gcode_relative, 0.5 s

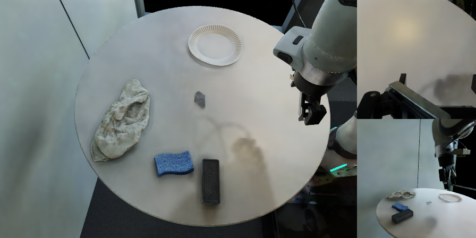R 281 21 215, -20 -14 -97, -13 98 -12, 88. Camera 551 349 717, 4 -45 -89, -100 -9 0

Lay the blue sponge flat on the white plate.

G91 G1 X99.3 Y39.1 Z-46.5 A2.7 B-4.2 C-2.0 S87.8
